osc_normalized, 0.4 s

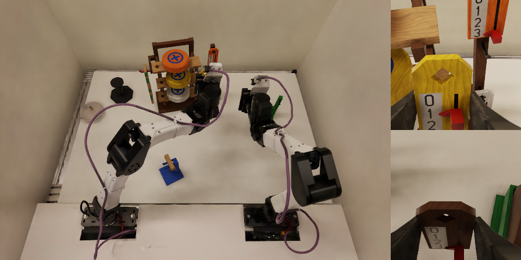R 445 -235 192, 97 0 -24, 0 -100 0, 40. L 476 -52 268, 100 7 0, 7 -100 -7, 40. Camera -166 -8 964, 50 -1 -86, 0 -100 1

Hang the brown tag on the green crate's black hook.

[-0.127, -0.249, -0.075, -0.009, 0.046, -0.113, 0.07, 0.060, -0.150, -0.161, -0.012, 0.057, -0.043, 0.07]
